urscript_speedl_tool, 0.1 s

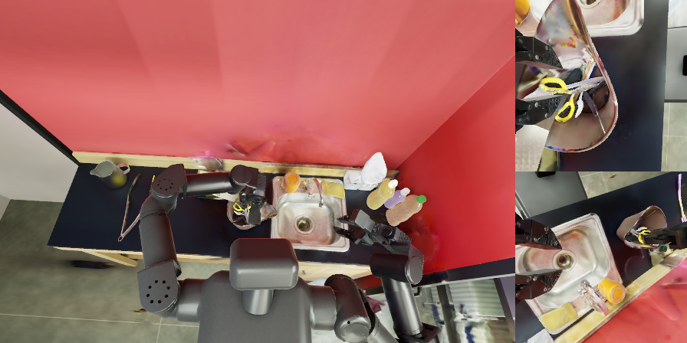R 336 1035 285, -42 82 39, 51 -15 85, 30. L -9 1177 412, -10 99 6, -99 -11 7, 41. Camera 1313, 1 89 45, 100 -2 0

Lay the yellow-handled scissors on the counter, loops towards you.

speedl(in_tool([0.000, 0.000, 0.000, 0.00, 0.00, 0.00]), a=5) # right
rq_move(182) # right
speedl(in_tool([-0.023, 0.002, 0.003, -0.12, -0.10, 0.21]), a=5) # left
rq_move(153) # left
